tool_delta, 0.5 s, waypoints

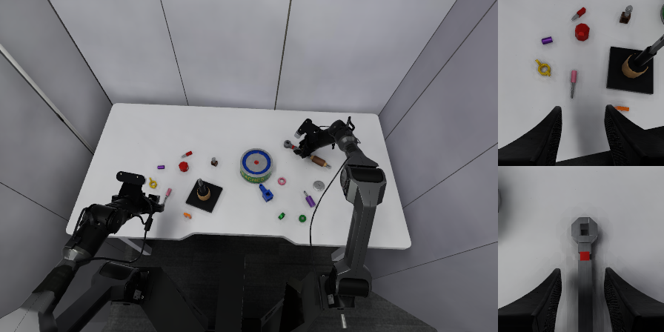R 225 903 601, -43 86 26, 56 3 83, 37. L -283 762 319, 12 82 56, 98 -1 -19, 37. Camera 936, 2 87 49, 100 -2 0

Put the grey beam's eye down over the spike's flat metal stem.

R499500518498500499501 L500500500500500500501
